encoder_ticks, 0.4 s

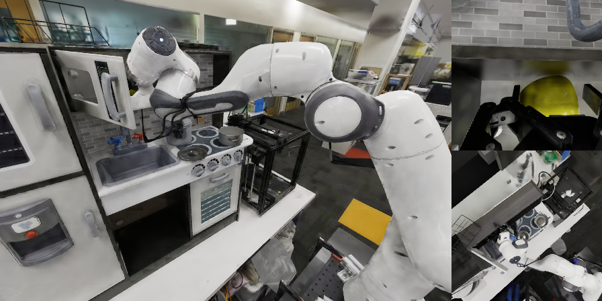R joints 16 37 11 -62 -49 150 48, 853 337 749, 87 6 -49, -7 100 0, 84. Camera 88 518 910, 66 -58 -48, -64 -77 5
2235,2470,2171,1343,1491,3759,2598,84

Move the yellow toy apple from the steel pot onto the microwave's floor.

2234,2464,2170,1335,1494,3767,2595,88
